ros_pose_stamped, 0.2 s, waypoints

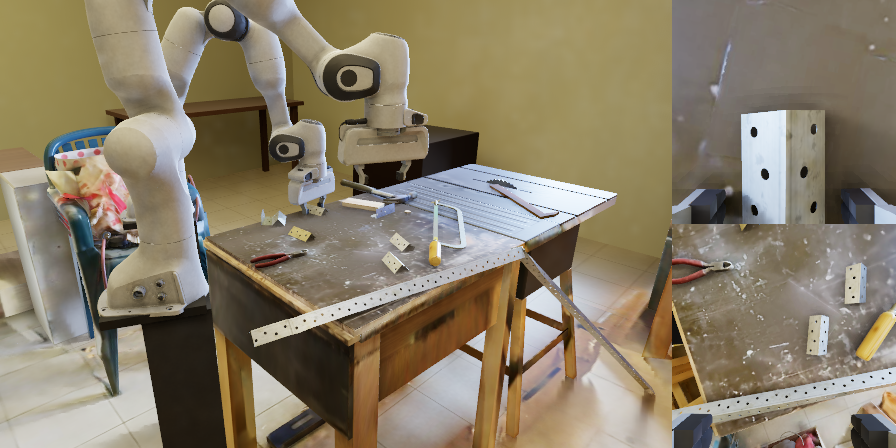R 456 -348 251, -1 0 -100, 100 5 -1, 76. L 444 169 12, 0 0 -100, -82 -57 0, 64. Camera 42 -1251 521, 30 88 -36, 95 -32 0
right_pose: {position: {x: 0.4557, y: -0.3480, z: 0.2512}, orientation: {x: -0.688, y: -0.726, z: 0.004, w: 0.003}}
right_gripper: {position: 0.0758}
left_pose: {position: {x: 0.4444, y: 0.1694, z: 0.0122}, orientation: {x: 0.885, y: -0.466, z: -0.001, w: 0.001}}
left_gripper: {position: 0.0642}

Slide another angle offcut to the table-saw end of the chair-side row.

right_pose: {position: {x: 0.4557, y: -0.3478, z: 0.2513}, orientation: {x: -0.688, y: -0.726, z: 0.004, w: 0.004}}
right_gripper: {position: 0.0776}
left_pose: {position: {x: 0.4447, y: 0.1674, z: 0.0132}, orientation: {x: 0.885, y: -0.466, z: -0.002, w: 0.001}}
left_gripper: {position: 0.0458}
